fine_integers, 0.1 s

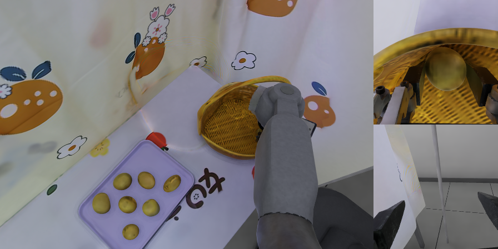R 424 -335 203, 93 26 -28, 26 -96 -1, 88. L 465 4 28, -3 -29 -96, -25 93 -27, 45. Camera 449 386 753, 28 -29 -91, -72 -69 -1
42405,-33477,20255,-23655,-3058,-17729,8820,46529,416,2762,3784,-30169,4339,4483

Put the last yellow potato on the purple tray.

42405,-33477,20254,-23655,-3058,-17729,8820,46730,521,3013,3904,-30181,4349,2916
